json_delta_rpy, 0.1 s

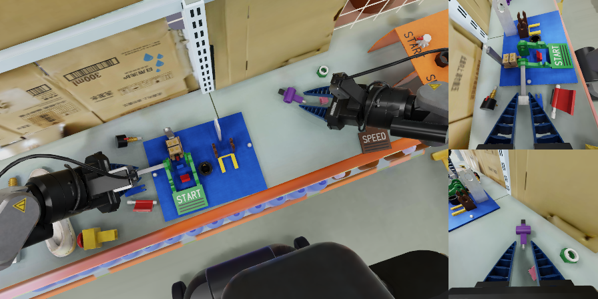R 402 -270 17, 52 63 -58, 77 -64 0, 31. L 361 172 46, 12 -64 -76, -98 3 -17, 20. Camera 205 11 846, 18 -6 -98, -33 -94 0

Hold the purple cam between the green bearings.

{"right": {"position": {"x": 1.1, "y": 1.2, "z": -1.0}, "grip": 0.31}, "left": {"grip": 0.00}}
